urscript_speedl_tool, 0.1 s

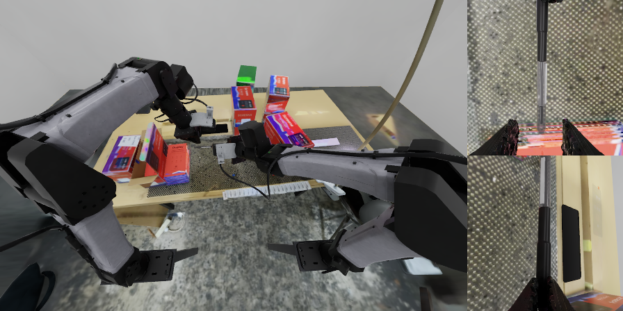R -28 435 327, -62 55 56, -6 -74 67, 9. L -131 385 327, 25 96 7, 4 7 -100, 31. Camera 546, 1 84 54, 100 -2 0

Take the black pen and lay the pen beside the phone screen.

speedl(in_tool([0.000, -0.005, 0.002, 0.00, 0.00, 0.00]), a=5) # right
rq_move(255) # right
speedl(in_tool([0.000, 0.000, 0.000, 0.00, 0.00, 0.00]), a=5) # left
rq_move(174) # left
